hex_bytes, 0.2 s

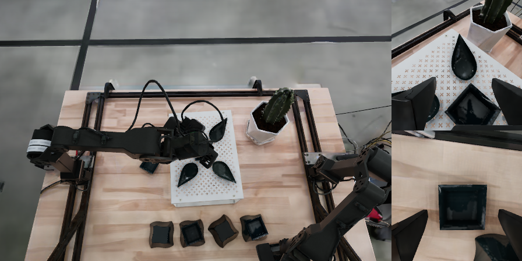R 288 871 -74, 2 99 -17, -99 -1 -14, 78. L 26 686 267, 54 68 49, 73 -8 -68, 60. Camera 914, 0 92 39, 100 0 0

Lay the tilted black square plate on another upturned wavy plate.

7F280488E80080080001B8008008008008008003EB
